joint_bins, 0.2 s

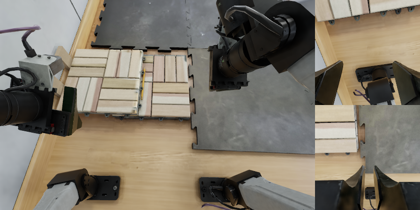R joints 20 80 81 -68 9 19, 270 -150 209, 41 -3 -91, -3 -100 2, 15. L joints 11 56 66 -77 9 19, 169 250 208, 42 -7 -90, -17 -98 0, 86. Camera 58 3 560, 40 1 -92, 1 -100 -1

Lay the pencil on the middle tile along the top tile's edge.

127 127 129 126 129 127 43 128 128 128 128 128 128 255
